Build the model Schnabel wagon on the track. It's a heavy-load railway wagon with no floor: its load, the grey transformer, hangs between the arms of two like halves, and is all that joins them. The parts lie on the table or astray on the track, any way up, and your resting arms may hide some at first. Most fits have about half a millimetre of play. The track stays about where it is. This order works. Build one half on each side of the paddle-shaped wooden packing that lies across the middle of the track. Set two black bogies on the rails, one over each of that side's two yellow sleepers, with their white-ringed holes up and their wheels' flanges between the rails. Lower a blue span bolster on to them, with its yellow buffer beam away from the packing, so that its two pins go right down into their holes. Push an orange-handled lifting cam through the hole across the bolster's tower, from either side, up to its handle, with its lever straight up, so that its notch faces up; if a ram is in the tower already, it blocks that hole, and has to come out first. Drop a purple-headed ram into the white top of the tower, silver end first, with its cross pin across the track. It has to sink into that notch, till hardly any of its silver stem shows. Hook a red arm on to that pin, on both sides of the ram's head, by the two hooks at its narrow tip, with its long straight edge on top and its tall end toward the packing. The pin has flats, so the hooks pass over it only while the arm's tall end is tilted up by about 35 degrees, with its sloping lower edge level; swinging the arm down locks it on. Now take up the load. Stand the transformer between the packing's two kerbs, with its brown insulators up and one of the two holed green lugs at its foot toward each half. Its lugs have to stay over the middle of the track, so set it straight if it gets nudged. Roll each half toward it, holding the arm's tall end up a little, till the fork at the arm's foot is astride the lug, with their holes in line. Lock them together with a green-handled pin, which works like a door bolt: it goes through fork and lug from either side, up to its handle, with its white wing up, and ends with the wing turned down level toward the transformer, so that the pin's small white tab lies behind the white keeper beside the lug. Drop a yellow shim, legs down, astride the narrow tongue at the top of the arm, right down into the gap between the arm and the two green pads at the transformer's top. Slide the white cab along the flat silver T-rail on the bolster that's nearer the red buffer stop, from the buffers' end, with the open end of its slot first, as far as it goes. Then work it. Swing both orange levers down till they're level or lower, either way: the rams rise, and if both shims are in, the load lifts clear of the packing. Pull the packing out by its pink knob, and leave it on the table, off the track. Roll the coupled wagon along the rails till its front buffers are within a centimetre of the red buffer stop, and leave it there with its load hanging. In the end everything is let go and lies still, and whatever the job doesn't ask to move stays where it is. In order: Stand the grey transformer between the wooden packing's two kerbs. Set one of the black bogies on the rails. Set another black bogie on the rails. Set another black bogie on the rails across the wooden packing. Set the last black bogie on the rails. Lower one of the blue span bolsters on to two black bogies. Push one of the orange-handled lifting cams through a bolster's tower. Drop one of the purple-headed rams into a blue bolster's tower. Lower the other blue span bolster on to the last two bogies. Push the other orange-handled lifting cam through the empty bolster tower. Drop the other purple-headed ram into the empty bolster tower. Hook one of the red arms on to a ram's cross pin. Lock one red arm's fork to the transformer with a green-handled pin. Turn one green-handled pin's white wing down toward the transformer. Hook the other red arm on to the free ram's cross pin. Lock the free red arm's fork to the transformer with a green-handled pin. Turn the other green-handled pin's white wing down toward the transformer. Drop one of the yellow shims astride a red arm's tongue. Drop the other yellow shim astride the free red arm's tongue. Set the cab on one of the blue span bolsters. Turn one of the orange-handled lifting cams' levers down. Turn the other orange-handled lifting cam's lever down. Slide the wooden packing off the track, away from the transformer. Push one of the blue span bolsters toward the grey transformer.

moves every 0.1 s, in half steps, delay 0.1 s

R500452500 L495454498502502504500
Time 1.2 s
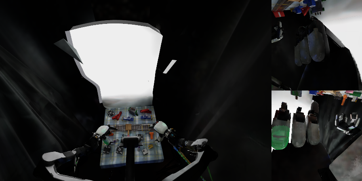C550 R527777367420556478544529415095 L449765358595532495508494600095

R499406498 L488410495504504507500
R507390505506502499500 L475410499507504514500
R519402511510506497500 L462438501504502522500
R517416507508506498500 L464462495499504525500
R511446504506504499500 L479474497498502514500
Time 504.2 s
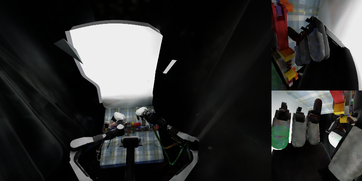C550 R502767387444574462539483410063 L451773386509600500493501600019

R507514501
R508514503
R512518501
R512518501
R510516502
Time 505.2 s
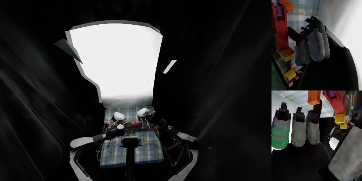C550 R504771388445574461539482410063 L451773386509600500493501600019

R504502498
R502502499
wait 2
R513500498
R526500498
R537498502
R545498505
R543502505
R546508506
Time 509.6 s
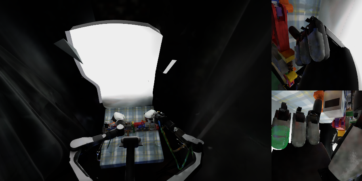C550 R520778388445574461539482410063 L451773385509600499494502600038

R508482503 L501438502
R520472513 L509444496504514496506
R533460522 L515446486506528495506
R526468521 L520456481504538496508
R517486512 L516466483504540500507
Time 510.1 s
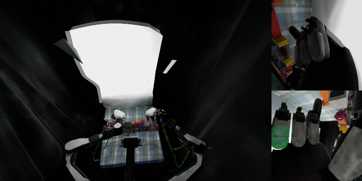C550 R524771392445574462539483410063 L453759384509600501511498599040

R504498500 L513482480504540503509
R499502498 L514490479504538503508
L514494479504538504509
L515494481505540506508
L514500479505540506509
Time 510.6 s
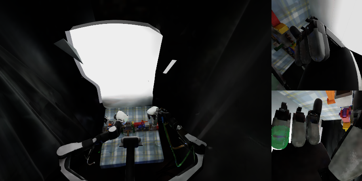C550 R525771392445574462539482409063 L458755381504600503544495590046

L516502479504538504507
L516506479505538506508
L516506479506538508507
L516510479506538508509
L518514478505538506508
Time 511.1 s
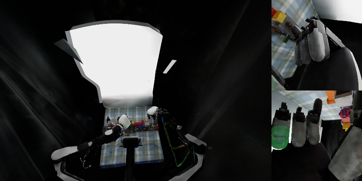C550 R525771392445574462539482410063 L462756376499600509572495569051

L518518478507538505509
L518520478507538505508
L516528479507538505509
L517532480506536504508
L519542479507538505507
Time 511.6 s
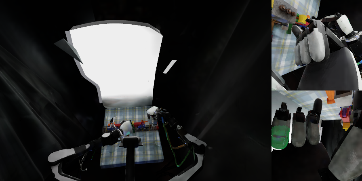C550 R525771392445574462539482410063 L468761371498598517591495541057

L521550479506538504506
L518564478502534504505
L518574478499530503505
L517570480498524501500
L515562486494516501500
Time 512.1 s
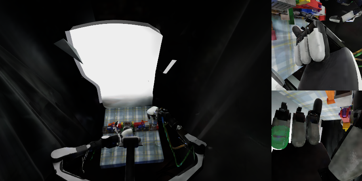C550 R525771392445574462539482410063 L472774367500597523599497514059

L511552490492508502500
L507542496497506504500
L506534495496504502500
L506530495496504500500
L504524496
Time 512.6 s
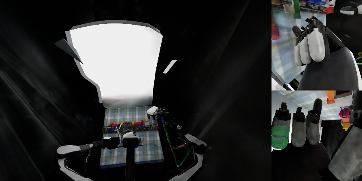C550 R525771392445574462539482410063 L474783366500598519600498509060

L503520496496502502500
L503520496
L504518498
L503520496498502501500
L503514496
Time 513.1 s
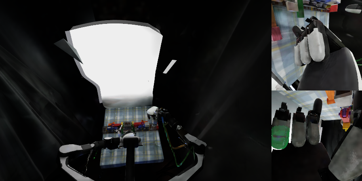C550 R525771392445574462539482410063 L474787366499598518600499508060

L501506497
hold
hold
hold
L499498498498502501487
L498492496498502501487
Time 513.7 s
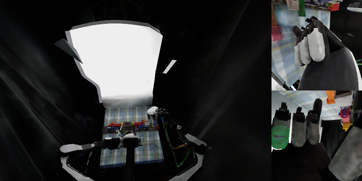C550 R525771392445574462539482410063 L474788365499599517600500507059

L498500501503502501479
L496508504503502501484
L497512499497500499490
L497514499498500501493
L500516500500500500495
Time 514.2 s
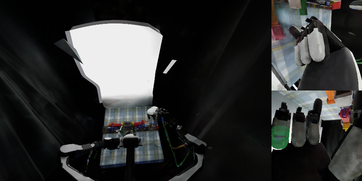C550 R525771392445574462539482410063 L473789365499598517600501506038

L502518499
L501518497
L502516499
L502510499
L502504499
